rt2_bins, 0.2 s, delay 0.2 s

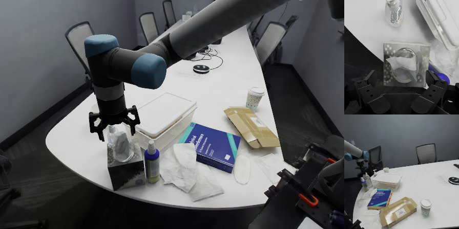R 543 401 199, 0 0 -100, -34 -94 0, 85. Camera 87 563 619, 62 -53 -59, -63 -77 3

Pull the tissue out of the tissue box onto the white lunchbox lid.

0 128 128 124 128 128 128 0
